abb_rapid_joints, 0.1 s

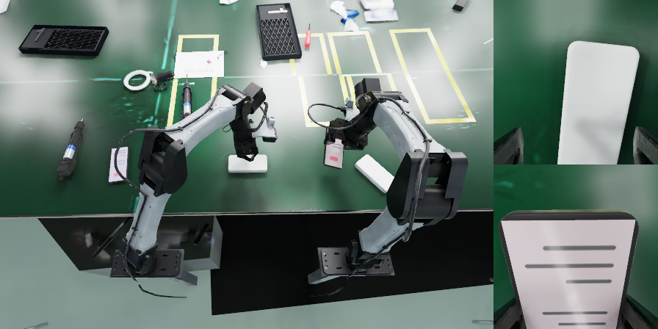R joints -1 97 76 -61 -14 10, 341 -277 113, 16 24 -96, -15 -95 -27, 64. L joints -38 131 118 -72 10 45, 347 -1 75, -4 -19 -98, -99 -11 6, 72. Camera -113 -7 848, 46 2 -89, -1 -100 -2
T_ROB_R: MoveAbsJ [-1.3,96.9,76.5,-60.6,-14.2,9.7], vmax, fine, tool0;
T_ROB_R: g_MoveTo 63.6;
T_ROB_L: MoveAbsJ [-38.4,131.4,118.0,-71.9,9.7,44.6], vmax, fine, tool0;
T_ROB_L: g_MoveTo 72.2;

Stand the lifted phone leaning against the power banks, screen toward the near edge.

T_ROB_R: g_MoveTo 51.0;
T_ROB_L: MoveAbsJ [-32.0,131.8,122.8,-75.7,29.8,36.1], vmax, fine, tool0;
T_ROB_L: g_MoveTo 65.1;
